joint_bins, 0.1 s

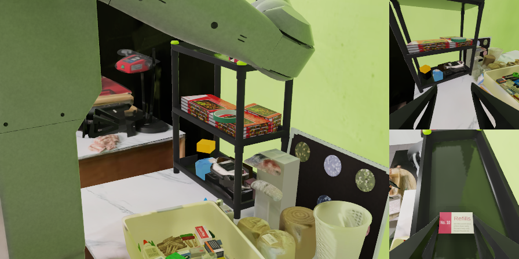R joints -60 -23 68 79 -33 -39 43, 657 135 469, 10 72 -69, 99 -14 -1, 56. L joints -44 50 -7 -104 35 -33 7, 339 324 261, 88 -46 -10, -47 -88 0, 58. Camera -230 -984 743, 51 79 -34, 84 -55 0

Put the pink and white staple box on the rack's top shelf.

128 128 128 128 128 128 128 132 128 128 128 128 128 128 128 163
